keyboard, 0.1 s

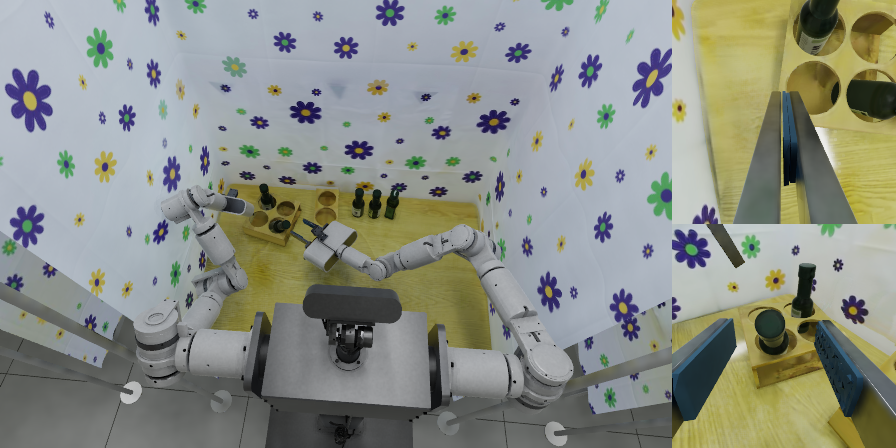R -115 1133 655, -75 27 61, 63 -1 78, 51. L -325 1136 728, 10 90 43, 98 0 -22, 0. Camera 1298, 0 86 51, 100 0 0

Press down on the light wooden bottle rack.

R> a2 L> f1
